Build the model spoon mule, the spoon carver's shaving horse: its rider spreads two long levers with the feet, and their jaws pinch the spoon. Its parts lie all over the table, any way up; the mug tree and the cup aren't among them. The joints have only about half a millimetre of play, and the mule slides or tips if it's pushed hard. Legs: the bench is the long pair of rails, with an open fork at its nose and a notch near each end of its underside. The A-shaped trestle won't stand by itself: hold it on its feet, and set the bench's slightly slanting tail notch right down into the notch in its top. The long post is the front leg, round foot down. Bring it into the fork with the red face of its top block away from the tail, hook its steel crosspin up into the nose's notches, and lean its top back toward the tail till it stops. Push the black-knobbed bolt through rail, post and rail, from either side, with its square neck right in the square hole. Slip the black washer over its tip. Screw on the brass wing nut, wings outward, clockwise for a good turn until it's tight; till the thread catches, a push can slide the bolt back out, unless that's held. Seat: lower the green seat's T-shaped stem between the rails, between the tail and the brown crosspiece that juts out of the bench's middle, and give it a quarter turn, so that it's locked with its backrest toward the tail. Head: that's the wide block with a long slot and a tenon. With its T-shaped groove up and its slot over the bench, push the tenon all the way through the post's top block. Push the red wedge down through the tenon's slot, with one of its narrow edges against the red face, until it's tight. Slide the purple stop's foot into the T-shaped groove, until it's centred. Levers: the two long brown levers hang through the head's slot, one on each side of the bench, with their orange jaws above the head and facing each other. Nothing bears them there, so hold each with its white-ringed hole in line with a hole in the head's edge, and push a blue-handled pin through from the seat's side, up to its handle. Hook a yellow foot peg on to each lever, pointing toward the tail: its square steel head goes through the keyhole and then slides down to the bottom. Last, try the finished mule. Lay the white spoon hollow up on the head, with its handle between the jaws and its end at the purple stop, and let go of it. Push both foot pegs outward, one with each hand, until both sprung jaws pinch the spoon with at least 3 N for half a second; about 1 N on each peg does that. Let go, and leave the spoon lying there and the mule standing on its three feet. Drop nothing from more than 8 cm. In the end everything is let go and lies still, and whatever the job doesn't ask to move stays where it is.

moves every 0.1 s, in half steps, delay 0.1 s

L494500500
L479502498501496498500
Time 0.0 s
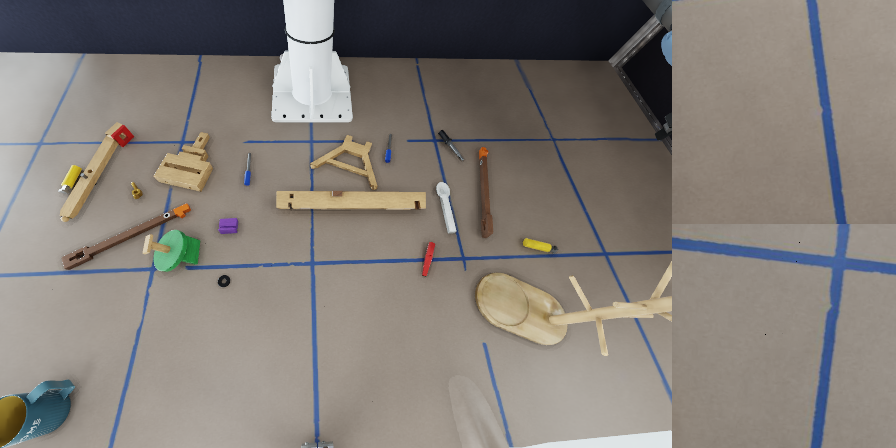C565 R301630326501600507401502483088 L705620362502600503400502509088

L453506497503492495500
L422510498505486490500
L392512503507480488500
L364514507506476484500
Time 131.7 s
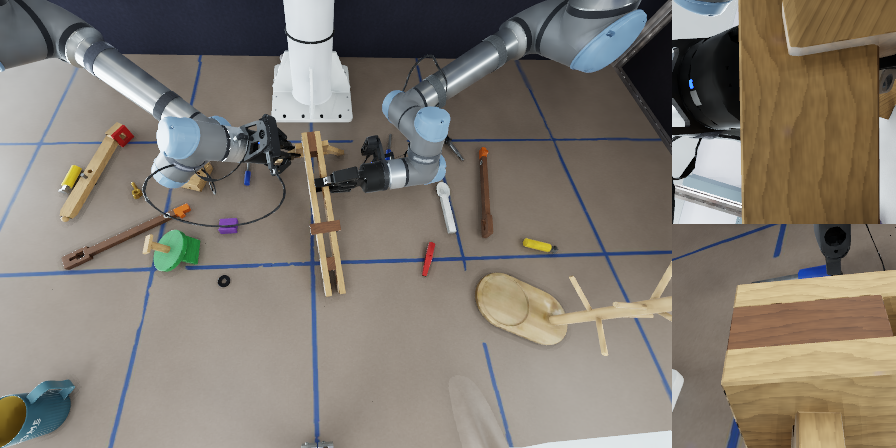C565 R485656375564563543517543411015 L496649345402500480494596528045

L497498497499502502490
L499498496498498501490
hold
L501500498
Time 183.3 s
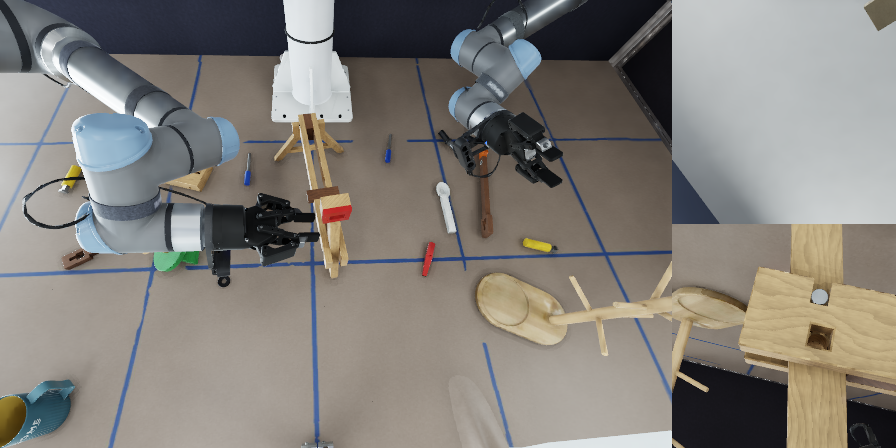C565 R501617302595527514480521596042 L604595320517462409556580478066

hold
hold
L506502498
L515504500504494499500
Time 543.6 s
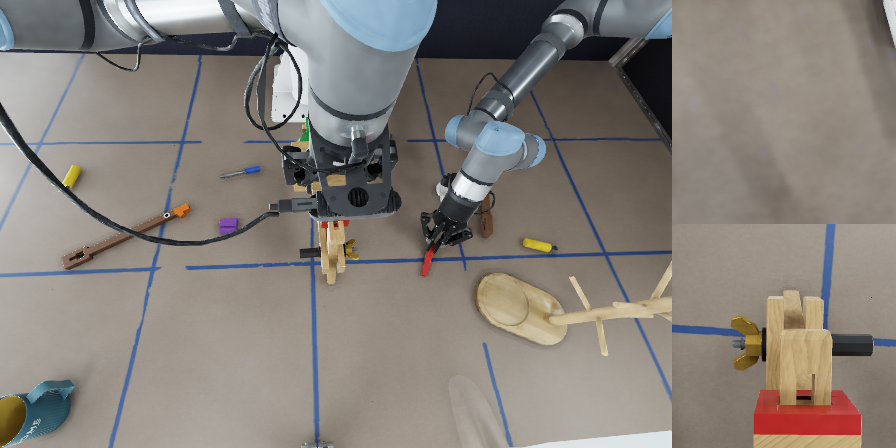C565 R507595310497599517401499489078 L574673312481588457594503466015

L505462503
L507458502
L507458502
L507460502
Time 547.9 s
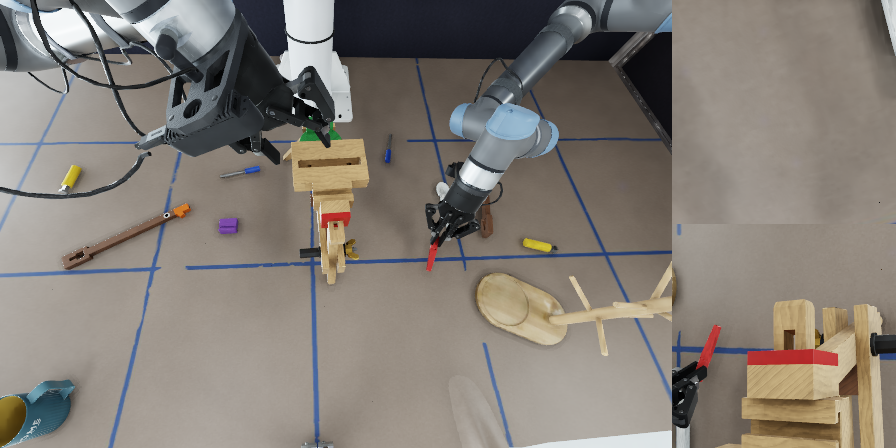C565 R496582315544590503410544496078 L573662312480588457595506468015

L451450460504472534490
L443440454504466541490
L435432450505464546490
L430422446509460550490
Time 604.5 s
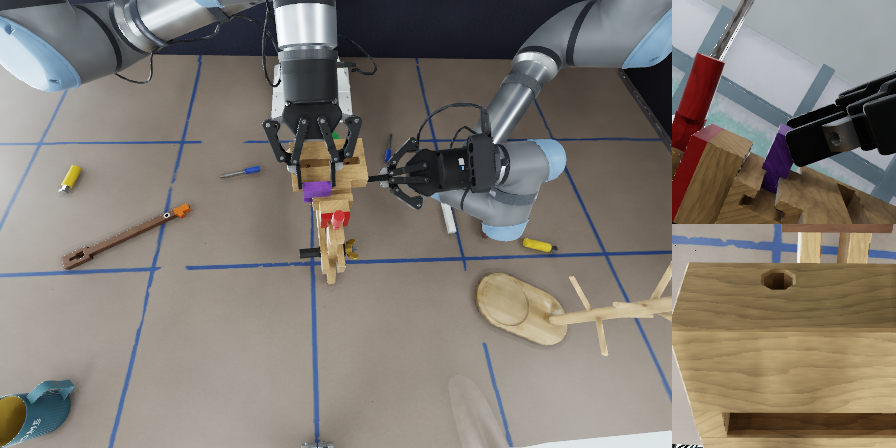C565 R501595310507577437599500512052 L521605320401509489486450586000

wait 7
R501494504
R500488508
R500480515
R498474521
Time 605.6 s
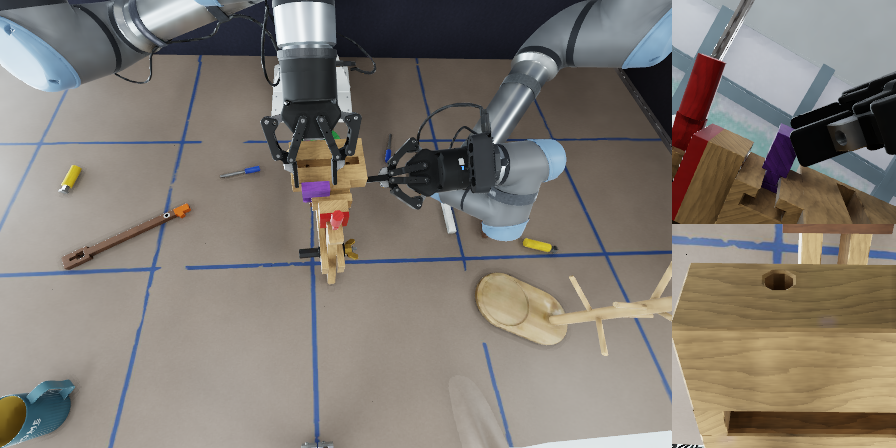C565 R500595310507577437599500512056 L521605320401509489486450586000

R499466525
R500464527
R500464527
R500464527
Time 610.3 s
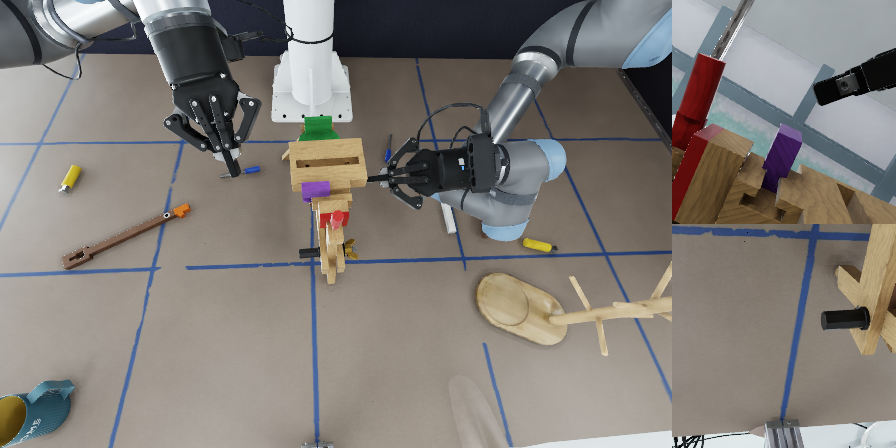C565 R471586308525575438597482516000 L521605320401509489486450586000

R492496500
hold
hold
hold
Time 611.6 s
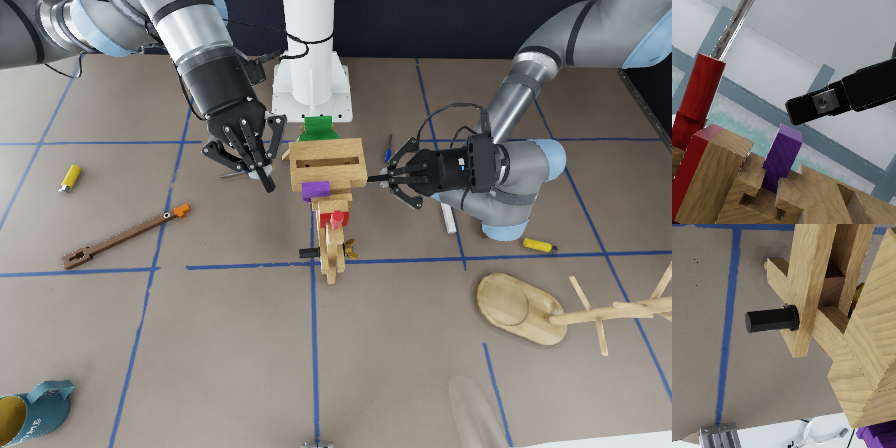C565 R485593306540569439591467523000 L521605320401509489486450586000

R528516502500496494500
R515510502
R509506503
R507504502
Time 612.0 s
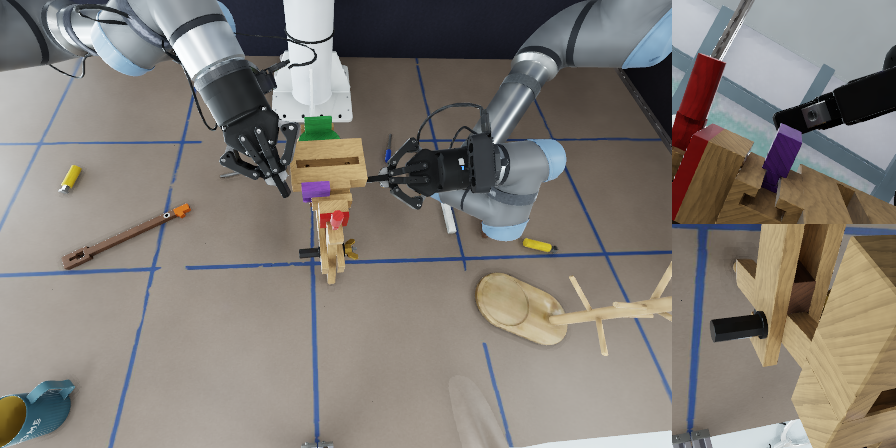C565 R489595306544567440590463525000 L521605320401509489486450586000

R505504503
hold
hold
hold
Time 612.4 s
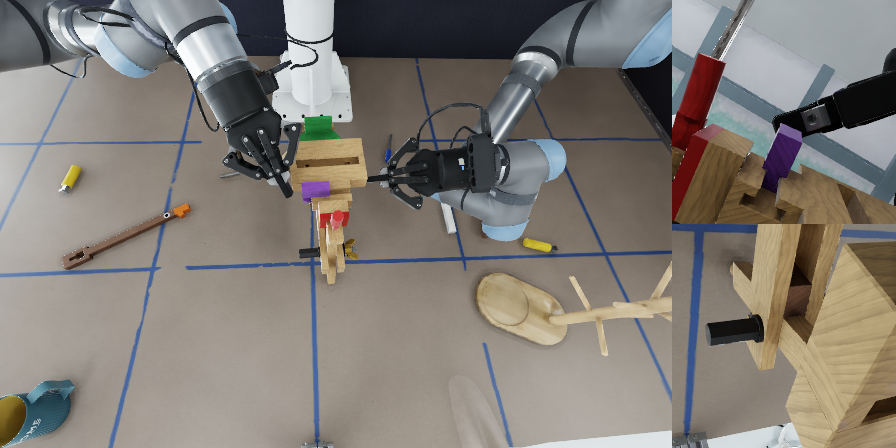C565 R490596306545567441589463525000 L521605320401509489486450586000

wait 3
R504498499
R511498501
R517498501
R524500503
R528500502
R530500504
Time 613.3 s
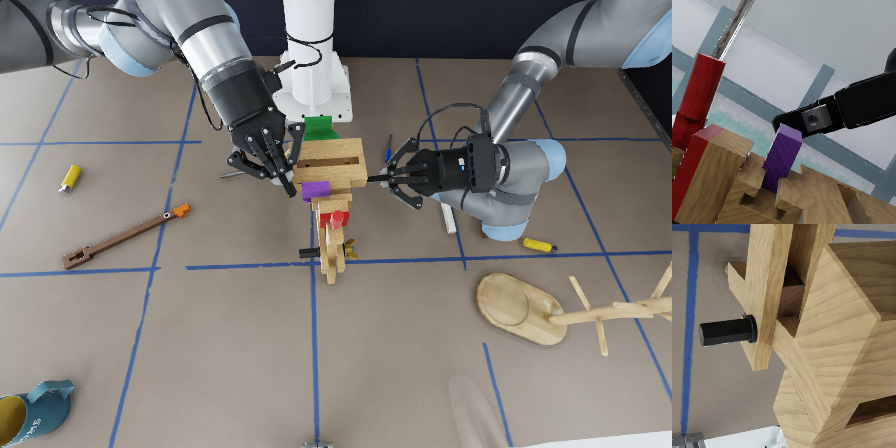C565 R492596306544567440589463525000 L521605320401509489486450586000

R530500504
R530500504
R528500502
R526500503
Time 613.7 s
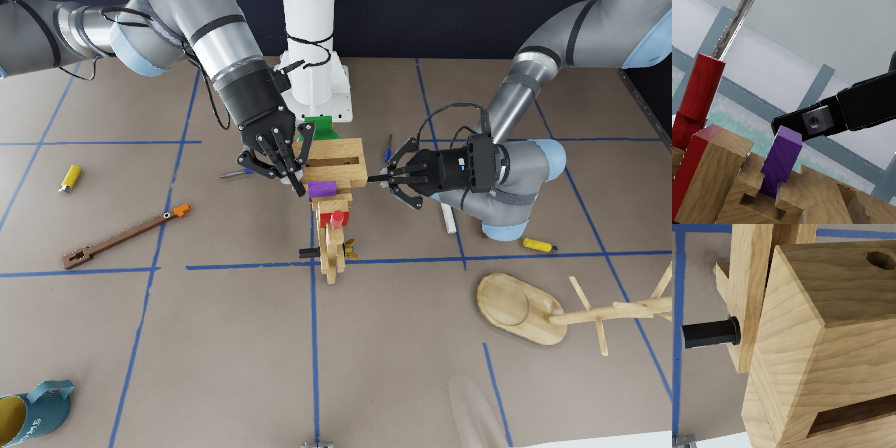C565 R496596307544567440589463525000 L521605320401509489486450586000

R524502503
R521502502
R515502502
R509500502
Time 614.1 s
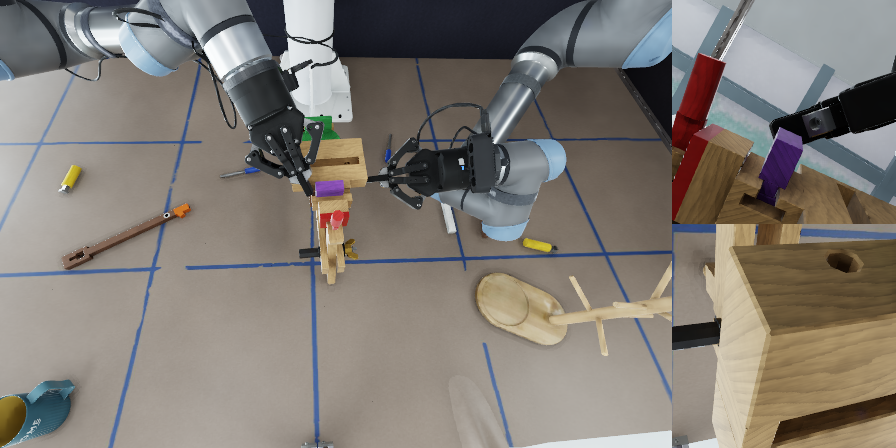C565 R498596307544567440589463525000 L521605320401509489486450586000

R504500501
hold
R496500499
R487500498
R476502497
R468502497
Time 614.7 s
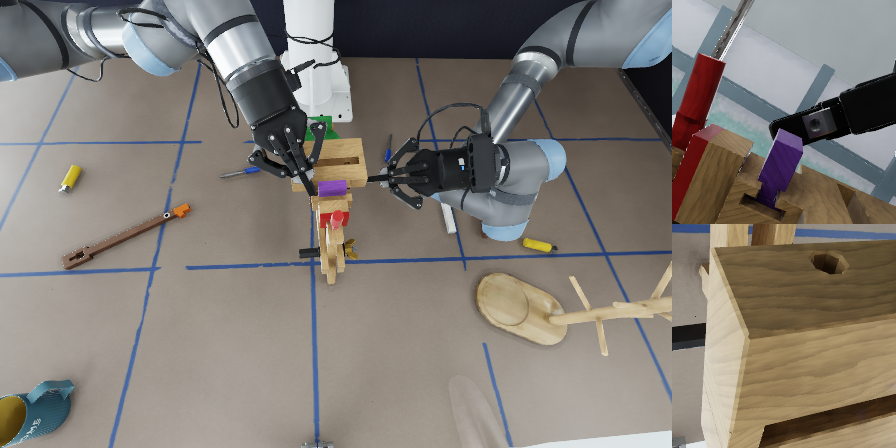C565 R499596307544567440589463525000 L521605320401509489486450586000

R472498496
R469498495
R469496495
R469496495
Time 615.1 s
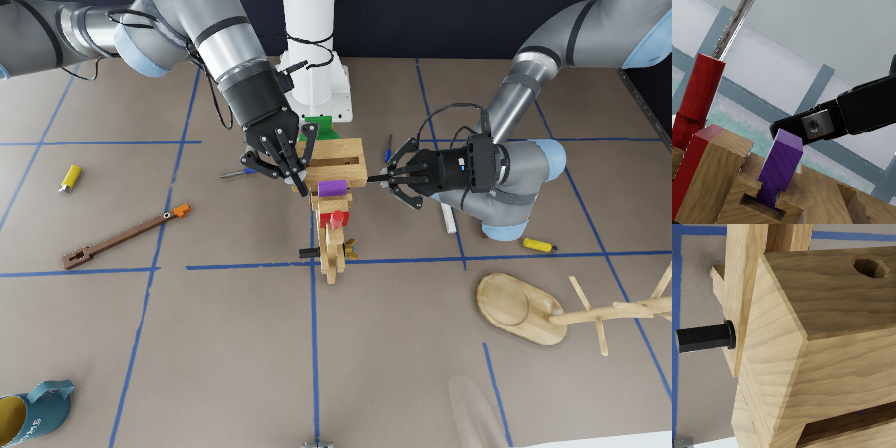C565 R496596307544567441590463525000 L521605320401509489486450586000

R469494495
R472492496
R472490498
R477482501
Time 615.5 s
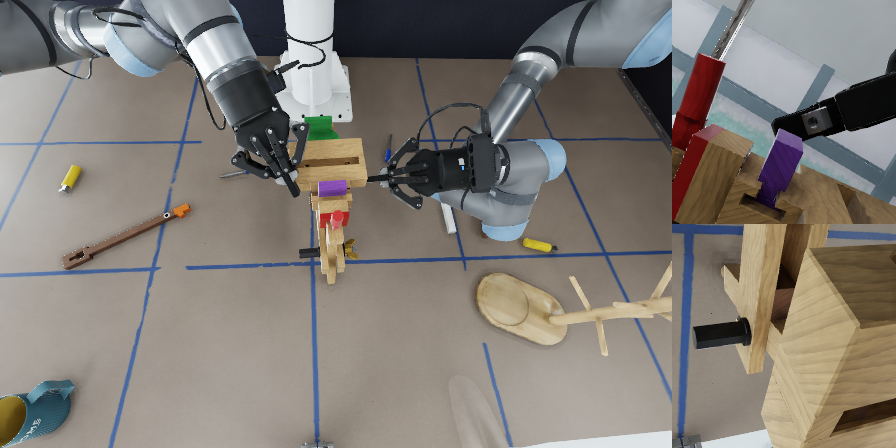C565 R493596307544567441590463525000 L521605320401509489486450586000

R482472503
R485468505
R487466506
R489468505
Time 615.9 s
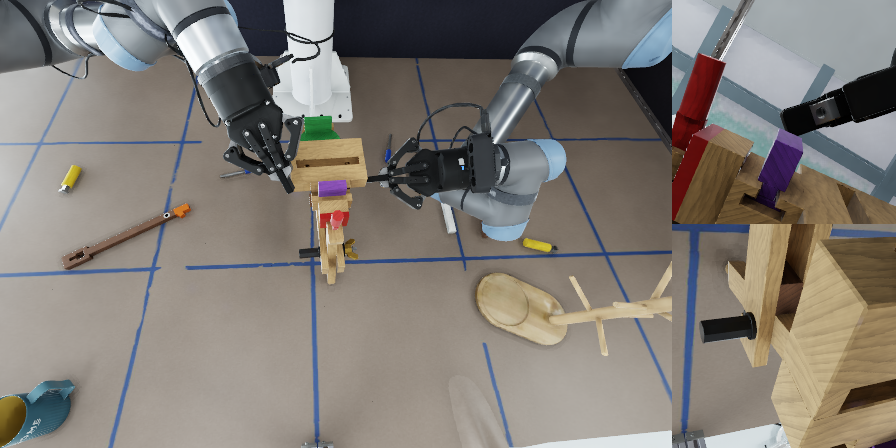C565 R491593307544567441589463525000 L521605320401509489486450586000

R490470503
R492478502
R494484500
R496488499
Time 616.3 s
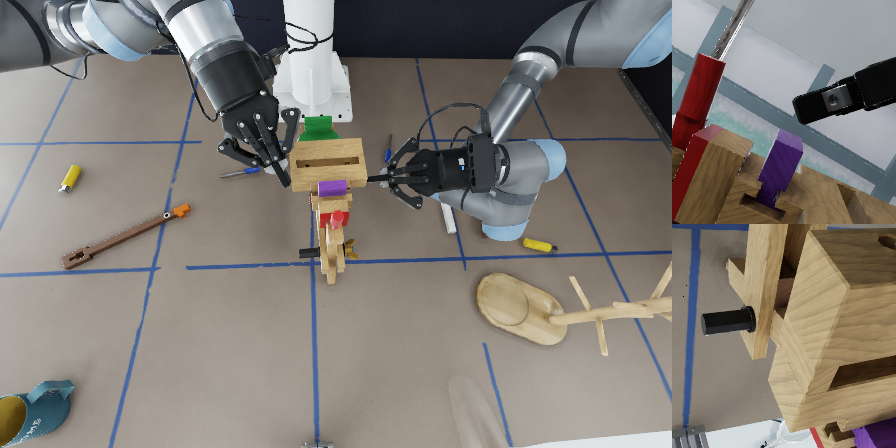C565 R490590308544567441590463525000 L521605320401509489486450586000

R498492499
R498494499
R498496499
hold
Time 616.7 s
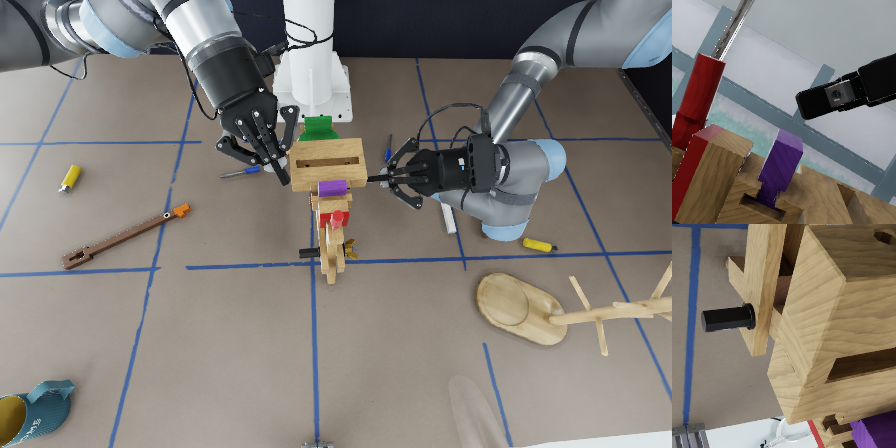C565 R490589308544567441589463525000 L521605320401509489486450586000

hold
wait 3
R506500505502500501500
R524496518507502502500
R547492540514504506500
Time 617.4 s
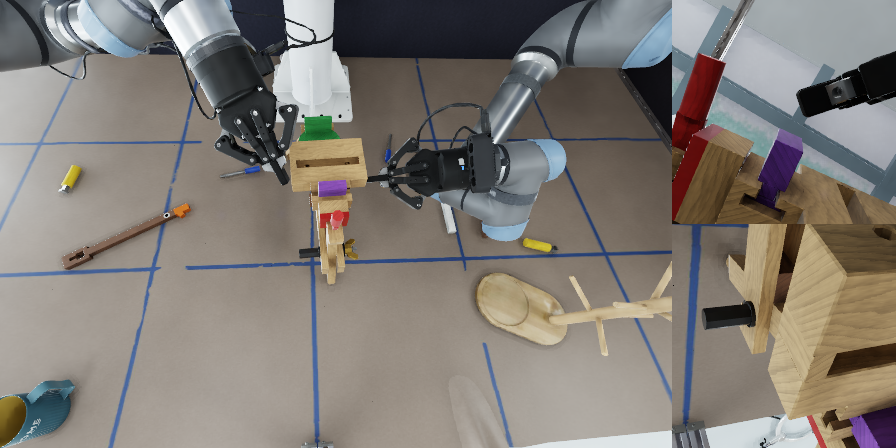C565 R489589308544567441590463525000 L521605320401509489486450586000

R571482564522504510500
R587476589529506512500
R590466605532506516500
R585462610532508516500
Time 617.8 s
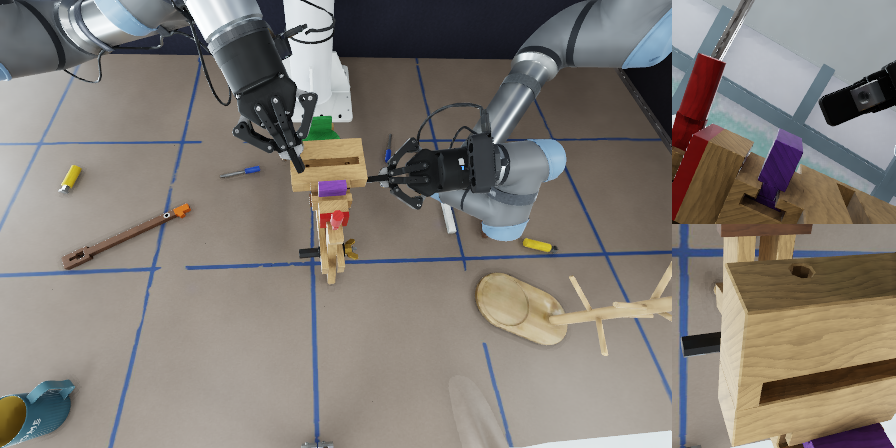C565 R496587314541573445591465521000 L521605320401509489486450586000

R571462604530508516500
R553468587522506512500
R535476561515504508500
R520486538510502505500
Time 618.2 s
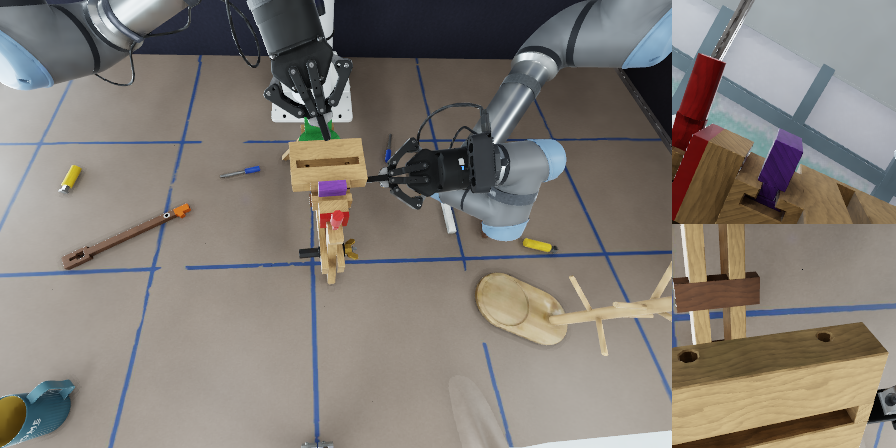C565 R505583325534582453594469514000 L521605320401509489486450586000

R511492522
R508496512
R504498507
R504498505
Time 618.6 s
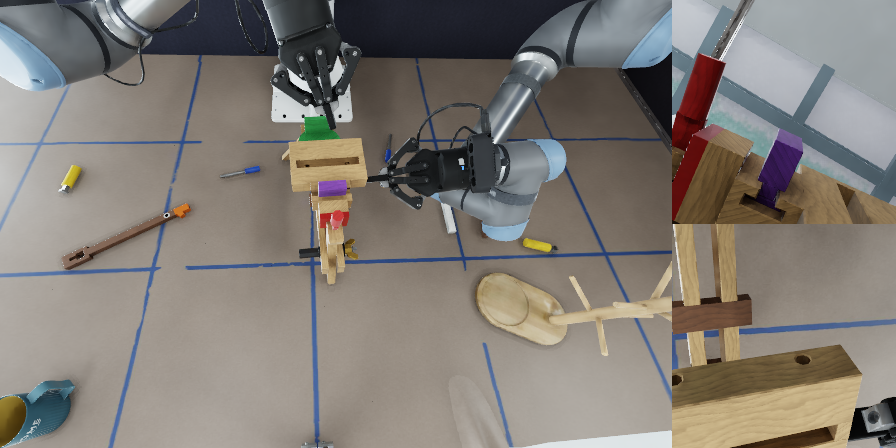C565 R507582329532584456595470512000 L521605320401509489486450586000

R503500503
hold
hold
hold
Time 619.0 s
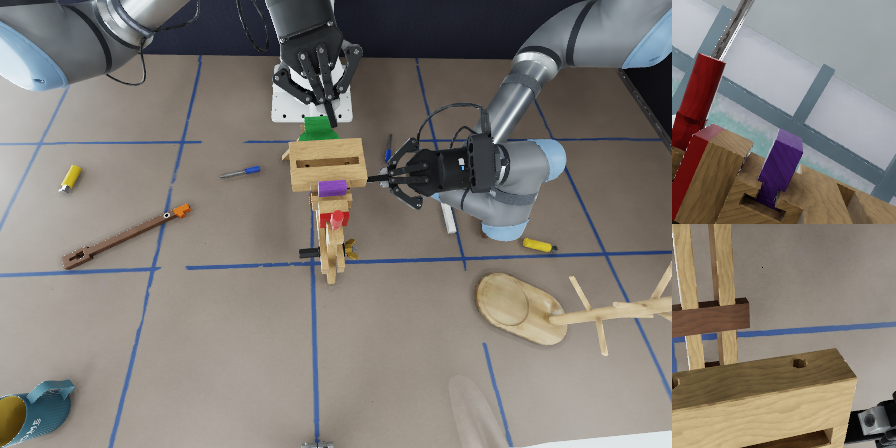C565 R507582329532584456595470512000 L521605320401509489486450586000

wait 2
R529524527509502503500
R588572593531506514500
R641608665552512526500
R627596652547510524500
R618582657545510524500
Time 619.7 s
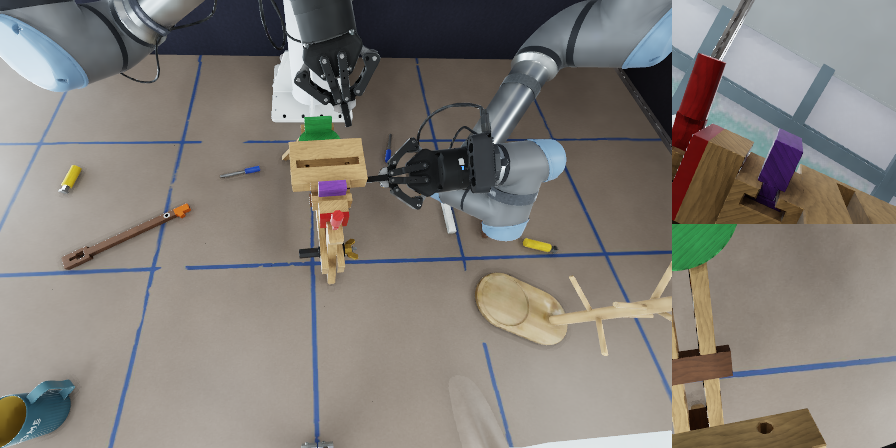C565 R516589338528589464596473507000 L521605320401509489486450586000

R577552611530508518500
R547530574518504511500
R525516541511502507500
R511506522505502503500
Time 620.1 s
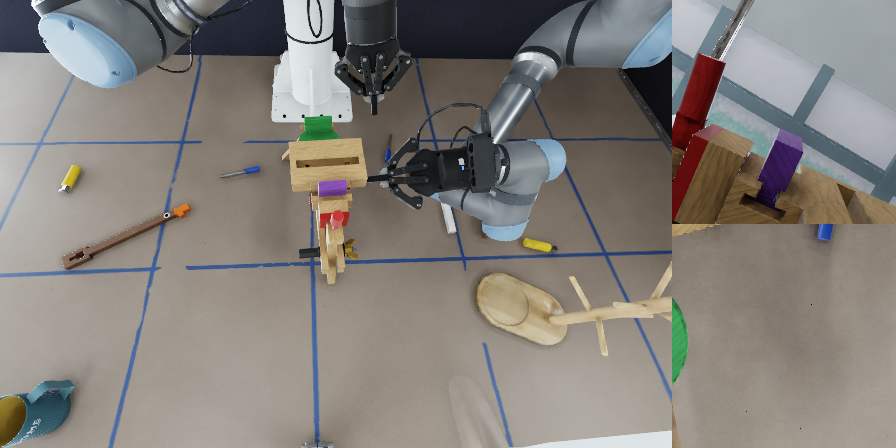C565 R527596353519595477598481500000 L521605320401509489486450586000

R505502509
R501500504
hold
hold
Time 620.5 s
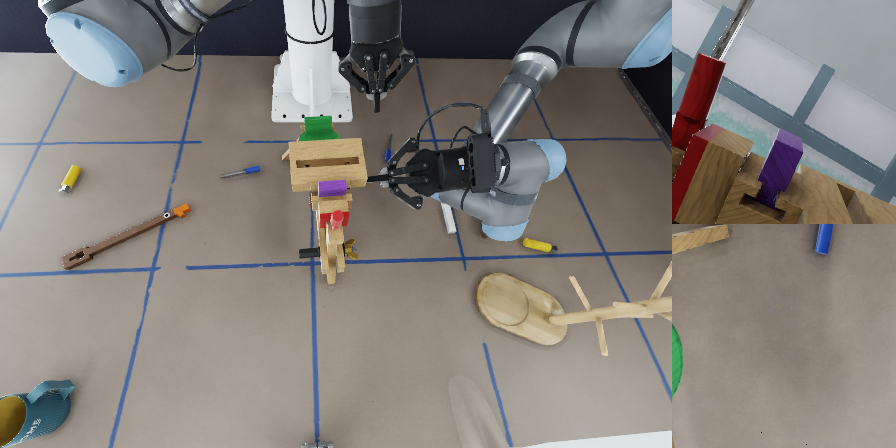C565 R528597355518596479598481499000 L521605320401509489486450586000

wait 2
R507512504502500501500
R531546520507500504500
R561596544517502508500
R591646575527504513500
R610690605534508517500
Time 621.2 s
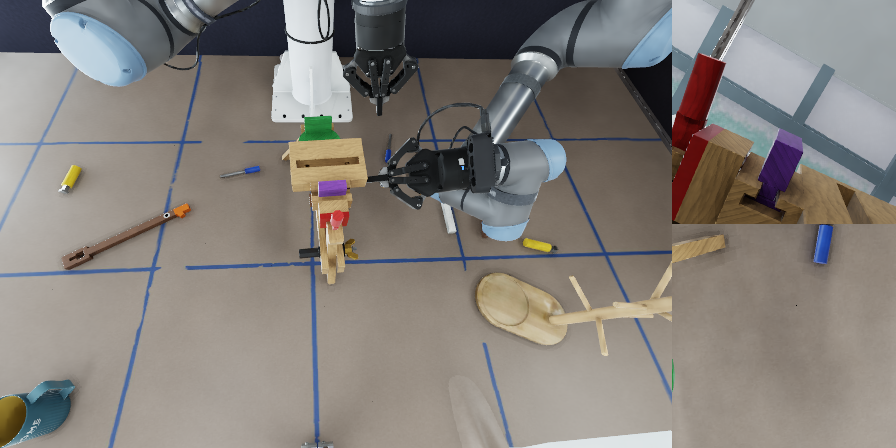C565 R531602357516597482599483498000 L521605320401509489486450586000

R589658590529506514500
R586672606532508516500
R575670613532508518500
R568666615530508516500
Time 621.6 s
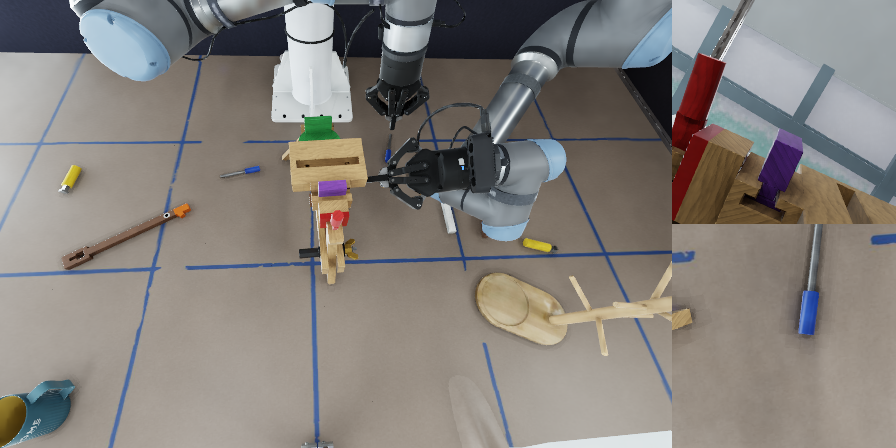C565 R542623368510599494599490494000 L521605320401509489486450586000

R553638601525506515500
R534596571517504509500
R519558544510502505500
R509530524505500503500
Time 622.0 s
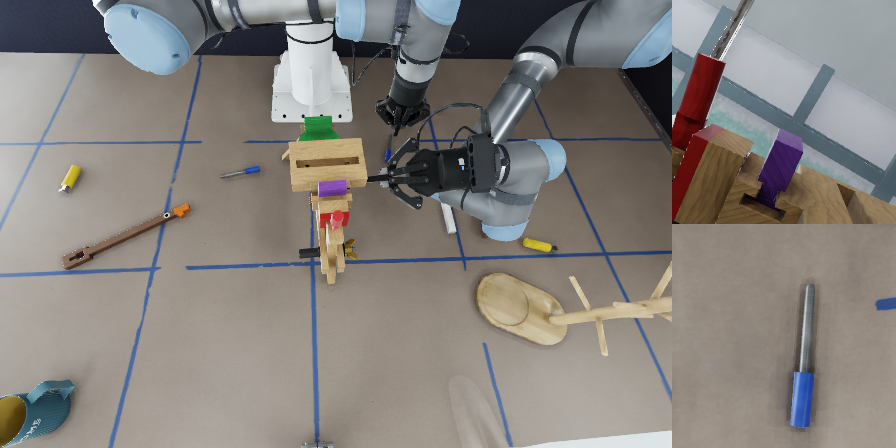C565 R549640380503600505599497490000 L521605320401509489486450586000

R506514513
R504506505
R503502503
hold
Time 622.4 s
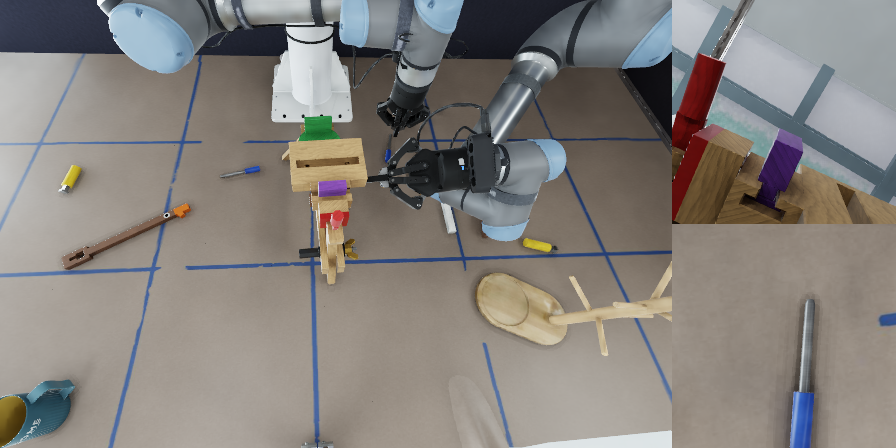C565 R550642382503600506599498490000 L521605320401509489486450586000

hold
hold
R501504502500500500535
R503508503501500502535
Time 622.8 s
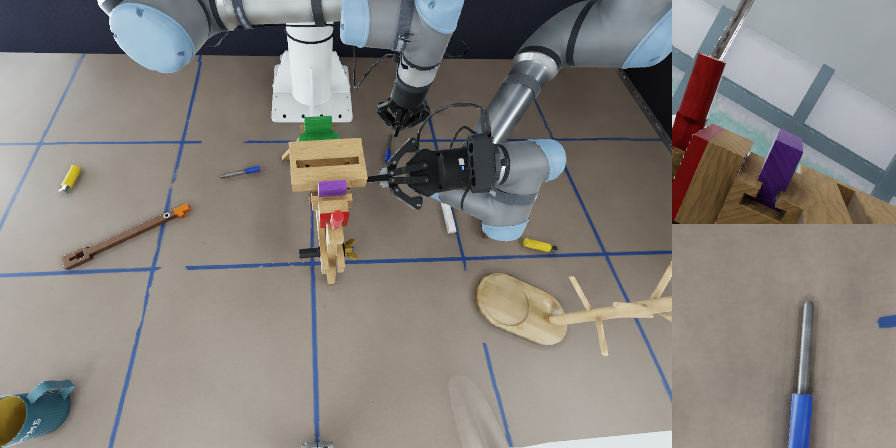C565 R550643383503600507600498490000 L521605320401509489486450586000

R503510503501502502535
R503512503502502501534
R503512503502502501519
R504512505
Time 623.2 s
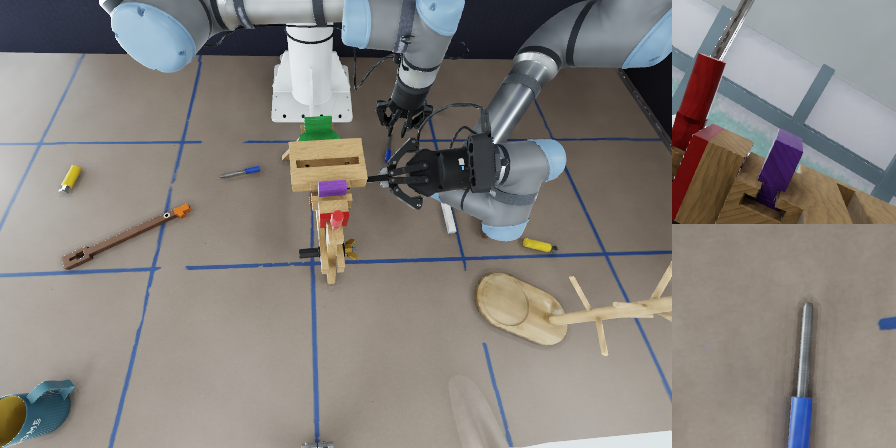C565 R551644383502600507599499490033 L521605320401509489486450586000

R504512505
R503510503
R503508503
R503508503
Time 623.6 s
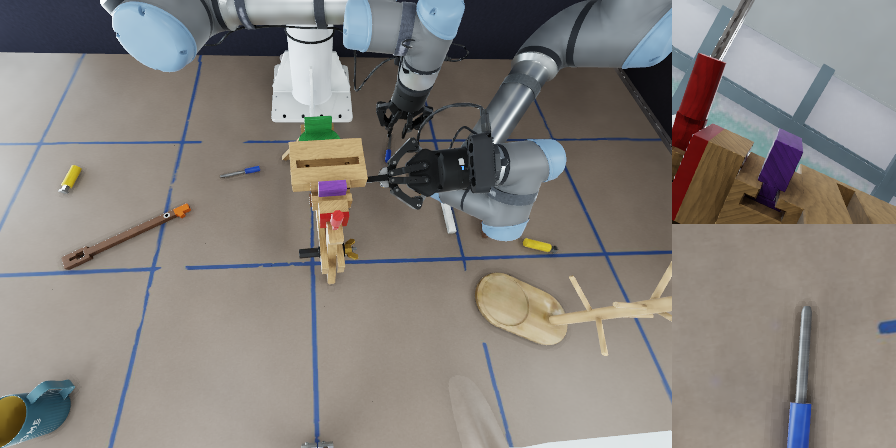C565 R551645384502600508599499490035 L521605320401509489486450586000

R501508504
R501508504
R501508502
R501508502
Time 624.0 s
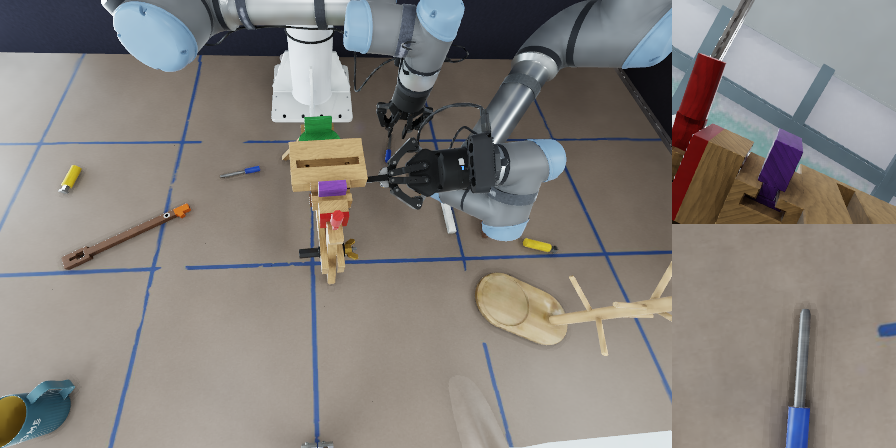C565 R551646384502600508599499490035 L521605320401509489486450586000

R502508501
R502508501502500501500
R502508501
R502506501
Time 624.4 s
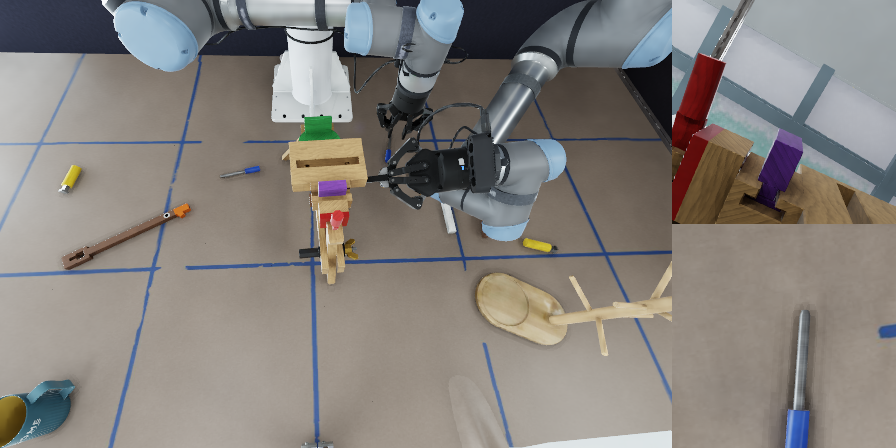C565 R552647384502600508599499490035 L521605320401509489486450586000

R501506502
R500506500
R500504500
hold
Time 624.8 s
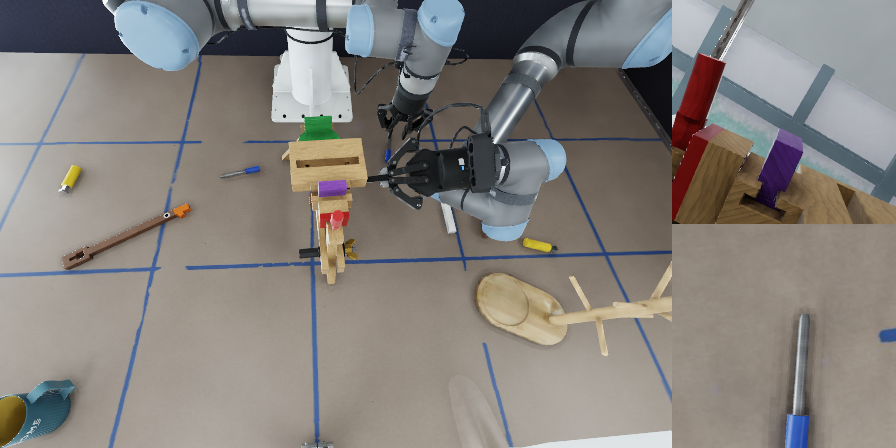C565 R552648385501600509599500490035 L521605320401509489486450586000

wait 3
R500508500502502499500
R500516500
R501528502506504500500
R501538502508504500500
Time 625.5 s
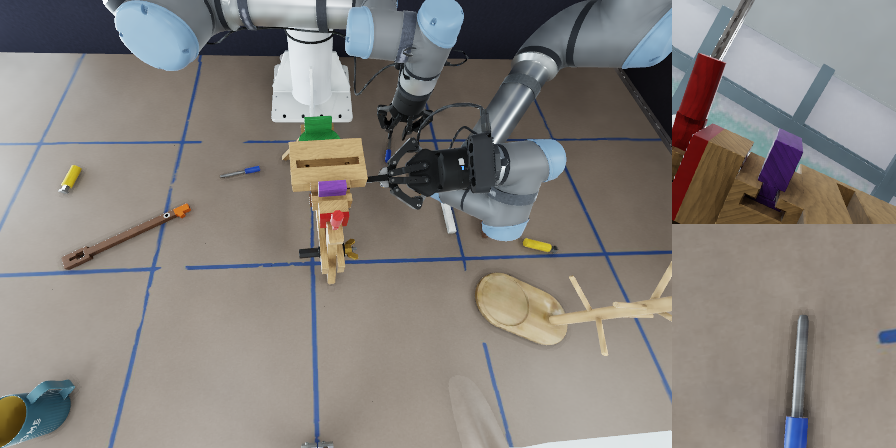C565 R552649385502600510599500489035 L521605320401509489486450586000

R498534501506504500500
R499534498508504500500
R499534498508504500500
R499530498506504500500
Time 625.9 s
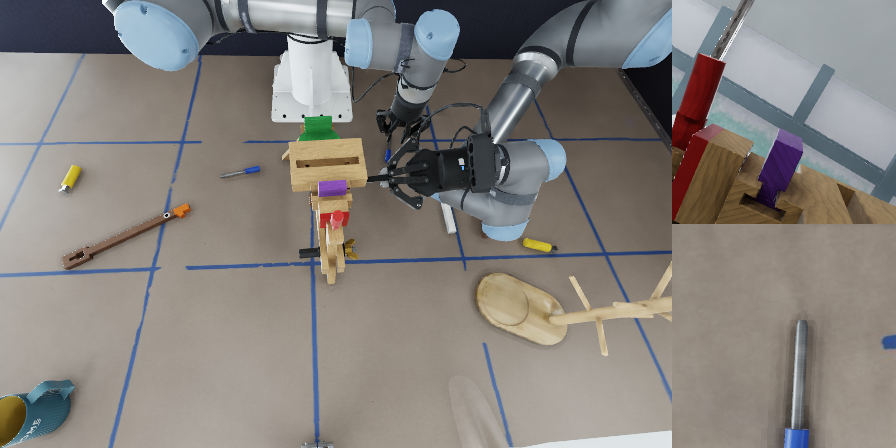C565 R552652386502599512599500488035 L521605320401509489486450586000

R499530498506504498500
R499528498506504498500
R499528498506504498500
R497526497506504498500
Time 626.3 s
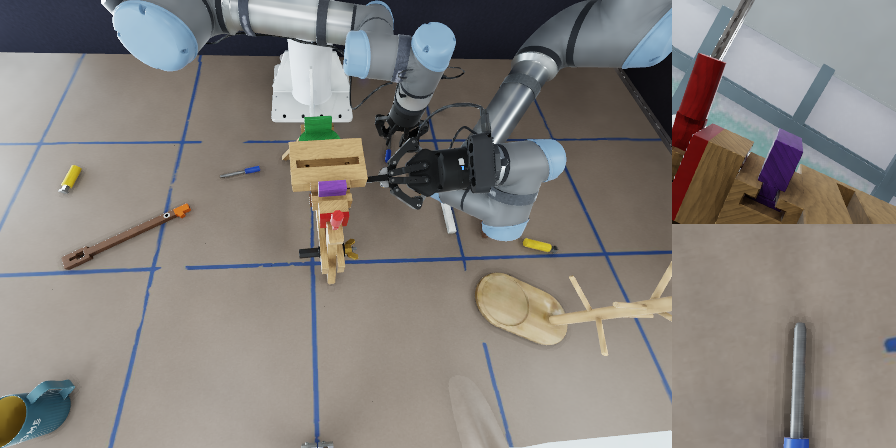C565 R553656386502599516599500487035 L521605320401509489486450586000

R495526497
R495524497
R495524497504502501500
R495522497
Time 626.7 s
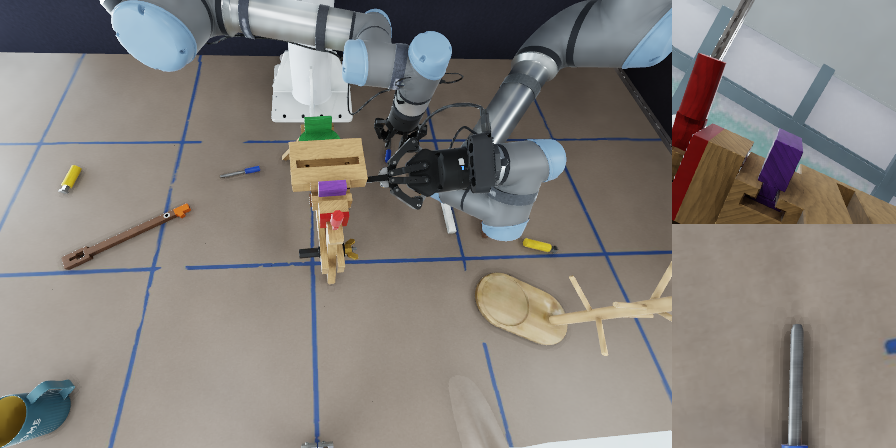C565 R553659387503598518599499485035 L521605320401509489486450586000

R495520497
R497516497504502501500
R499512496
R499510496
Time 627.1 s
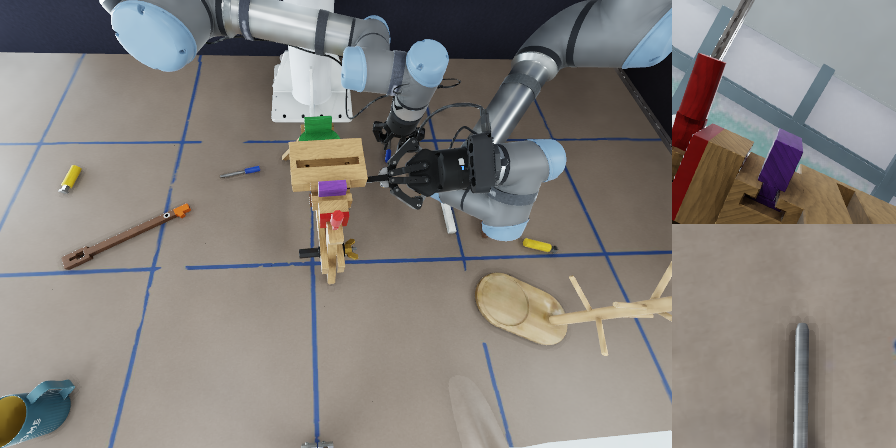C565 R552662387503598519599500485035 L521605320401509489486450586000

R499510496
R499510496502502499500
R499510496
R499508496
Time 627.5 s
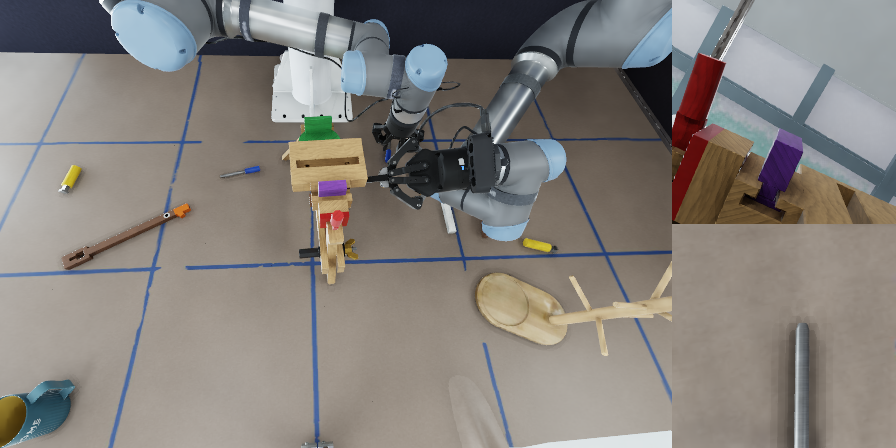C565 R552663387503598520599500485035 L521605320401509489486450586000

R499508496
R499508496502502499500
R498508494
R498508494
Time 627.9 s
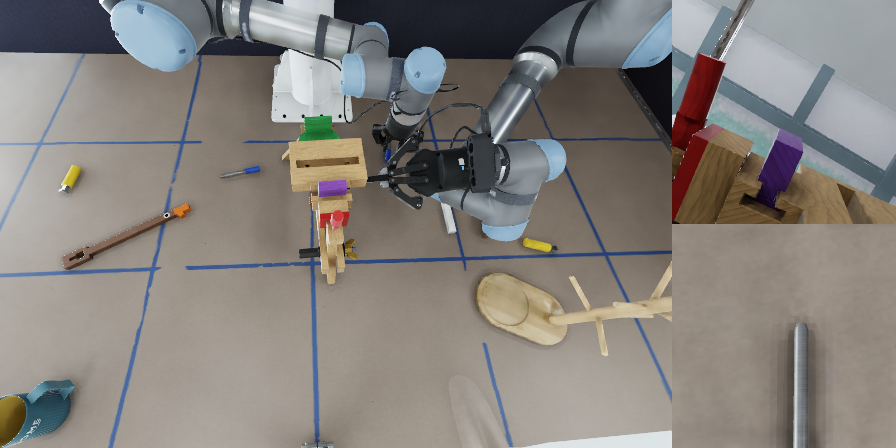C565 R552664387503598521599500484035 L521605320401509489486450586000

R498508494
R499506496
R499506496502502499500
R499506496
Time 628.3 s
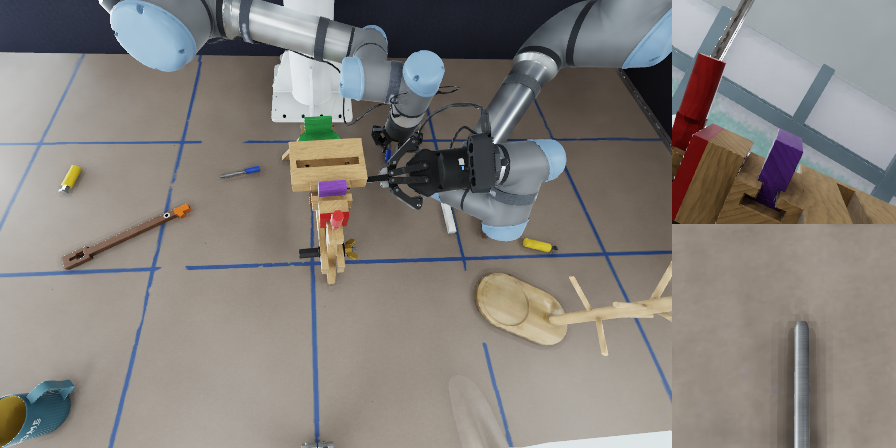C565 R552665387504598521599500484035 L521605320401509489486450586000

R499506496
R499506496
R499504496
R499502496
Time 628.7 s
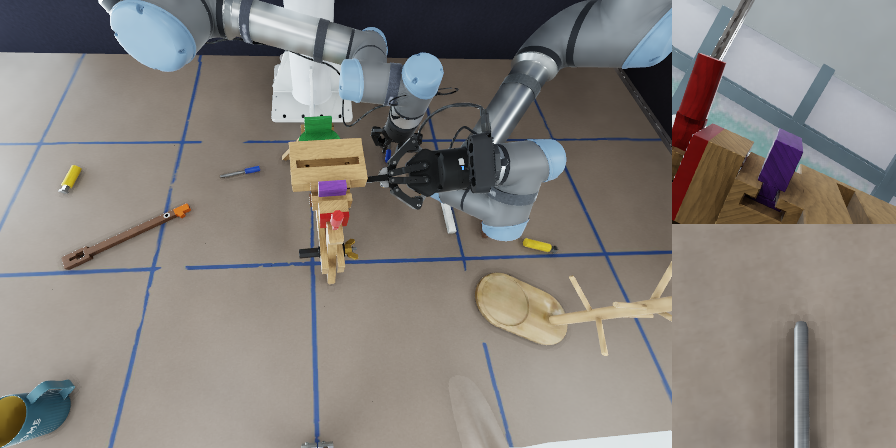C565 R552666387504597522599500483035 L521605320401509489486450586000

R499500496
R499500496
R499500496
R499500496
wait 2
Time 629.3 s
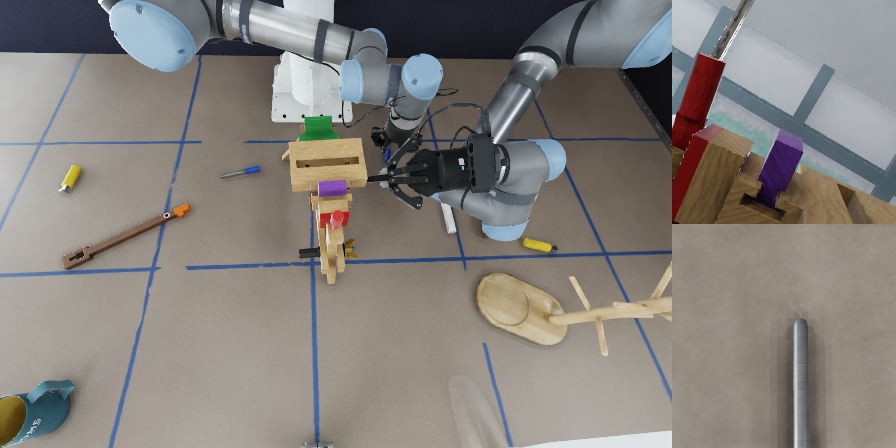C565 R552666387504597522599500483035 L521605320401509489486450586000

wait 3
R501506502
R501512502
R501520504
R502524508
R505528509
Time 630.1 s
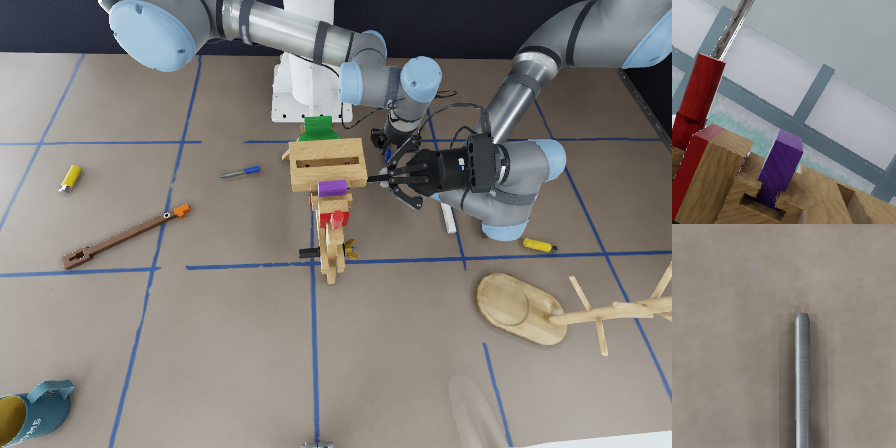C565 R552668386504597522598500483035 L521605320401509489486450586000

R505530511
R505526511
R505522509
R505516509
